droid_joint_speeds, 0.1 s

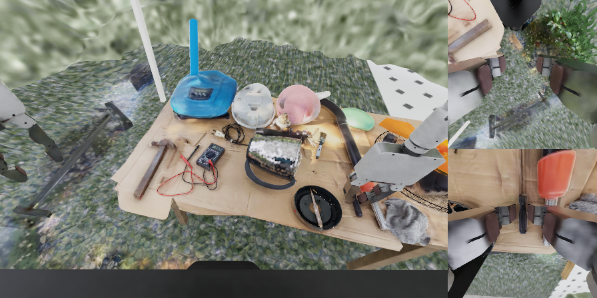R joints 24 36 127 97 -77 57 41, 376 -477 711, -1 0 -100, -19 -98 0, 36. L joints -4 42 -39 -81 -102 133 89, 390 545 898, -14 -16 -98, -72 69 -1, 83. Torso joints 151. Base. Head 0 50. Camera 62 -2 1373, 64 0 -77, 0 -100 0

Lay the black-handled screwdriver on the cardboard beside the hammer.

[0.01, 0.04, -0.06, -0.01, 0.02, 0.01, -0.01, 0.64, 0.00, 0.00, 0.00, 0.00, 0.00, 0.00, 0.00, 0.19, 0.000, 0.000, 0.000, 0.00, 0.00, 0.00]
